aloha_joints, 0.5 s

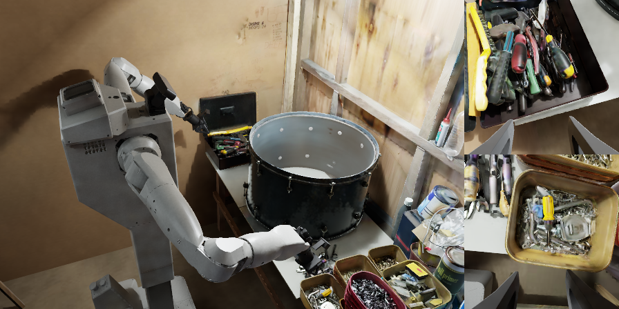R joints -59 -79 86 97 -94 -44 -19, 551 -496 202, 35 -4 -93, 13 -99 9, 41. L joints -10 100 -34 -94 82 2 6, 499 637 235, 68 -6 -73, -25 -96 -15, 49. Torso joints -205. Base. Camera -146 -1382 1500, 31 77 -56, 93 -37 0
[-0.169, 1.751, -0.587, -1.646, 1.433, 0.037, 0.098, 0.54, -1.036, -1.373, 1.498, 1.693, -1.649, -0.765, -0.340, 0.45, -0.205, 0.000, 0.000, 0.000]

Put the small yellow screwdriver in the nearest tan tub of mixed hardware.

done
